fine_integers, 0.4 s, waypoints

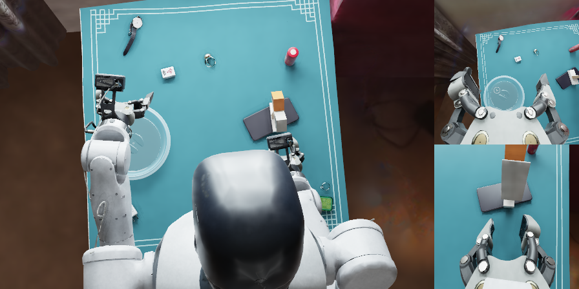R 309 -175 57, 78 6 -63, 12 -99 5, 56. L 453 239 271, 78 -13 -61, -15 -99 2, 121. Camera 81 35 1677, 15 -1 -99, -8 -100 0
30948,-17453,5726,-28236,-2015,-13530,5648,45261,23893,27085,27417,-1975,13420,12060

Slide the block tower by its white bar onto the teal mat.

35319,-17345,3546,-28226,-2015,-13559,5150,45261,23892,27085,27417,-1975,13420,12060
